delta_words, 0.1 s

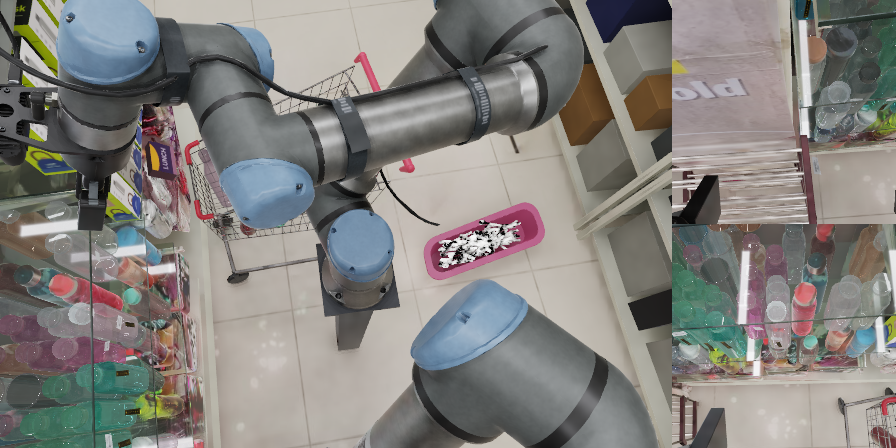R -332 583 263, -47 88 -9, -15 1 99, 88. L -250 578 -340, -48 88 -6, -10 2 99, 88. Camera 1015, 0 94 35, 100 0 0

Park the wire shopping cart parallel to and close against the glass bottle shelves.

R left 15 down 13 away 18 tipaway 2 tipright 1
